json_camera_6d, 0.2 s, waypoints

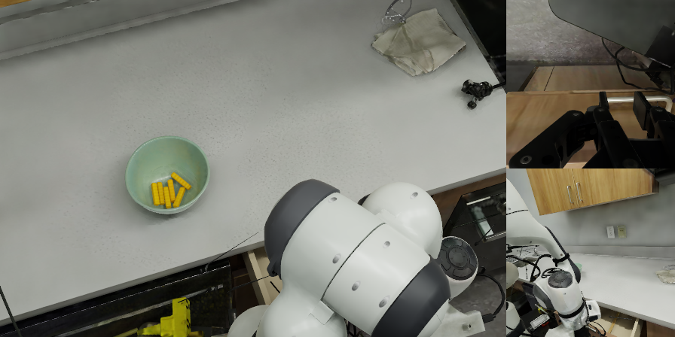R 285 275 1464, -8 40 91, -95 25 -19, 30. Camera 1564, 0 -48 -87
{"arm": {"position": [0.285, 0.275, 1.464], "rotation": [0.301, 0.883, -0.361, -0.950, 0.246, -0.193], "gripper": 0.030}}

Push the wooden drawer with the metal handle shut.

{"arm": {"position": [0.288, 0.298, 1.508], "rotation": [0.311, 0.878, -0.365, -0.947, 0.253, -0.199], "gripper": 0.030}}
